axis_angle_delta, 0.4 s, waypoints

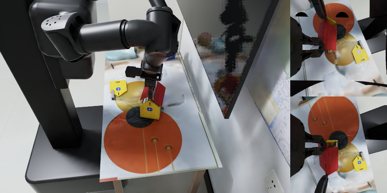R 308 -56 174, 4 15 -99, 28 95 16, 15. L 355 121 181, -6 -17 -98, 29 94 -18, 14. Camera 194 -895 1032, 7 70 -71, 100 -9 0

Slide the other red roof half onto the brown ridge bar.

right position: 0.0 0.0 0.0; gripper: 0.0
left position: -0.5 -1.3 -0.1; rotation: 0.64 -0.21 -0.74 0.1; gripper: 0.0
